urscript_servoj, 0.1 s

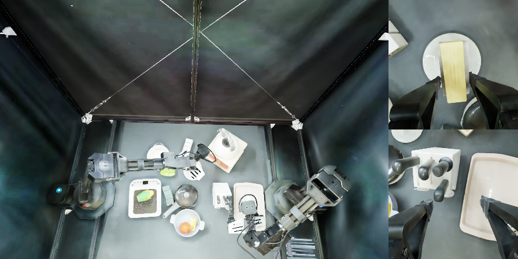R joints 41 -6 30 -36 87 132, -71 -203 154, 63 18 -76, 19 -98 -7, 63. L joints 13 26 -3 9 57 -39, 132 -4 58, 15 -15 -98, -69 -73 0, 36. Camera -196 5 1225, 43 -1 -90, 2 -100 2
servoj([0.7182, -0.1016, 0.5150, -0.6303, 1.5149, 2.3030]) # right
rq_move(0) # right
servoj([0.2243, 0.4591, -0.0540, 0.1516, 0.9891, -0.6774]) # left
rq_move(111) # left

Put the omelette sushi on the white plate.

servoj([0.2227, 0.4980, -0.0139, 0.1579, 0.9275, -0.6899]) # left
rq_move(255) # left
